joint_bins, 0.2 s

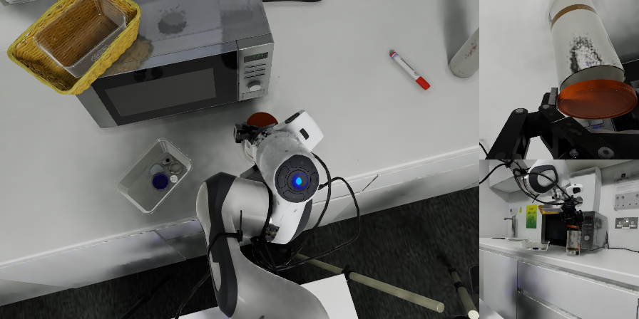R joints -1 -26 -16 -153 9 162 -8, 498 -141 145, 59 -2 -81, 26 95 16, 77. Camera 140 -8 1050, 31 -7 -95, -22 -97 0

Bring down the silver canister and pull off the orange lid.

128 128 128 128 128 128 128 175
